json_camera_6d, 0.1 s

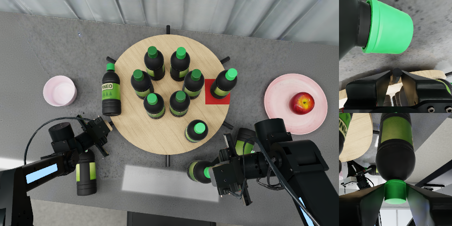R 111 156 586, -68 30 67, 24 95 -19, 29. L -231 50 828, 46 -39 80, -56 -82 -8, 19. Camera 853, -1 -18 -98
{"right": {"position": [0.111, 0.156, 0.586], "rotation": [0.695, -0.027, 0.718, 0.236, 0.953, -0.193], "gripper": 0.029}, "left": {"position": [-0.231, 0.050, 0.828], "rotation": [-0.689, 0.406, 0.601, -0.560, -0.824, -0.084], "gripper": 0.019}}

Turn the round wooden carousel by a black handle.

{"right": {"position": [0.112, 0.156, 0.586], "rotation": [0.696, -0.028, 0.717, 0.236, 0.953, -0.192], "gripper": 0.018}, "left": {"position": [-0.192, 0.095, 0.824], "rotation": [-0.558, 0.554, 0.618, -0.684, -0.728, 0.035], "gripper": 0.019}}
